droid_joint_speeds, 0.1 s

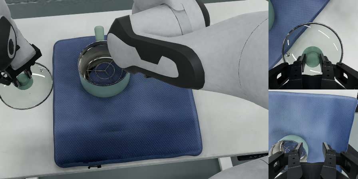R joints 10 -24 14 -153 9 132 60, 361 -86 233, 3 4 -100, -100 -5 -3, 42. L joints -4 -9 4 -153 1 144 93, 414 250 151, 0 0 -100, -66 75 0, 29. Camera -121 7 984, 48 -6 -87, -13 -99 0

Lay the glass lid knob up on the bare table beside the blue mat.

[0.07, 0.35, 0.20, 0.13, 0.01, 0.29, 0.25, 0.51, 0.10, 0.26, 0.16, -0.07, -0.02, 0.32, 0.32, 1.00]
